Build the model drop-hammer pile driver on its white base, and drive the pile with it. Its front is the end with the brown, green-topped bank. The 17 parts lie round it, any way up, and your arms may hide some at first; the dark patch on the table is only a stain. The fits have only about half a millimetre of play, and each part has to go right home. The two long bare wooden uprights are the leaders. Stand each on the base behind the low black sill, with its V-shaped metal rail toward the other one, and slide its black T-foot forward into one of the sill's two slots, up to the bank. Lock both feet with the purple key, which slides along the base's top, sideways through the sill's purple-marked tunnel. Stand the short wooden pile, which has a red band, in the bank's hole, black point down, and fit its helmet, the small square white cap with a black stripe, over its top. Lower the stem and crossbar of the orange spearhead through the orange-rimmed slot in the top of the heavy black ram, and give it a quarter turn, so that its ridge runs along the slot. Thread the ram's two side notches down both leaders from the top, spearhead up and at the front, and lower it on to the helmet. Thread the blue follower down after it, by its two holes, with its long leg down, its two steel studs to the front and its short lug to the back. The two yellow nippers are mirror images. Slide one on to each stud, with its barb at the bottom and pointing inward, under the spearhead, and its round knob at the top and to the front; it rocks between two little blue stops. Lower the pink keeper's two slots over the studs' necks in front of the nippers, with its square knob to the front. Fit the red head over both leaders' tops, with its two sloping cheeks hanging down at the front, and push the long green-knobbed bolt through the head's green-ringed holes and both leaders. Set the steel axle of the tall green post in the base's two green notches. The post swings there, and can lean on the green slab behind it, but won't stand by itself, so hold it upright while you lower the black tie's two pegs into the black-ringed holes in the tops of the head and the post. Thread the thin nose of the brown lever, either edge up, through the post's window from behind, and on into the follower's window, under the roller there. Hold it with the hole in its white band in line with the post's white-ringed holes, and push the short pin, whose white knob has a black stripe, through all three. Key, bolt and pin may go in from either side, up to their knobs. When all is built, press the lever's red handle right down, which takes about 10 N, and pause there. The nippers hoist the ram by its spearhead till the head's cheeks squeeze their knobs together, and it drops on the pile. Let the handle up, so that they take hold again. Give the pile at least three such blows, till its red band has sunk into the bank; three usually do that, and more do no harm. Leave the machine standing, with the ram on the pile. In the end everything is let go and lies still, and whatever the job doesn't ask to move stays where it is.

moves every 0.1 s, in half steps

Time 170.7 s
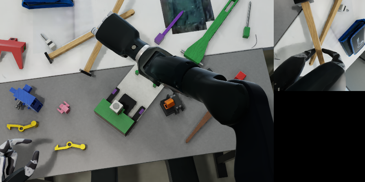C575 R478734350469584546428448547014e549673289 L442715273583508556456447572023e427732169

R512450501531484515490
R518454498531486513490
R523454494533486513490
R523454490531486513490
R527460487531486509490
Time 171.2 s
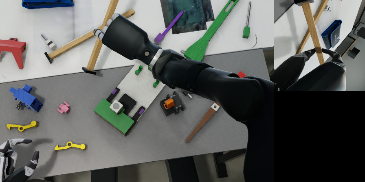C575 R480721347450561561431429515015e557672290 L442715273583508556456447572023e427732169

R530462483533486507490
R530466479533486507490
R532470475534488505490
R533474471536488503490e585546492
R533474467536486503490e615584479
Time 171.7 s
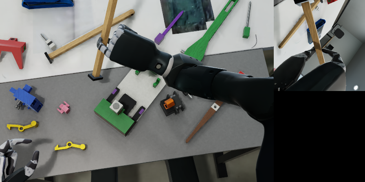C575 R481712339437540567434427482015e565673290 L442715273583508556456447572023e427732169

R566496480528496505490
R580524481522498498490
R563514468528494497490
R550496464532492499490e567546470
R550506462528492497490
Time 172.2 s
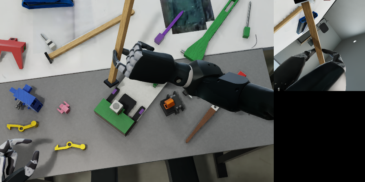C575 R491708329429516568439438451015e585688283 L442715273583508556456447572023e427732169

R552514463529492493490
R550512459531490491490
R550510459531490493490
R550514459531490491490
R548520462527492488490
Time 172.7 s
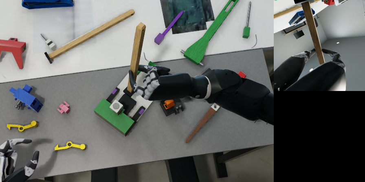C575 R501711318423504563441461430015e596693278 L442715273583508556456447572023e427732169

R534516477517496494490
R530514485513496495490
R524516482515496493490
R522516484513496493490e520524478
R519512488508496497490e516526477
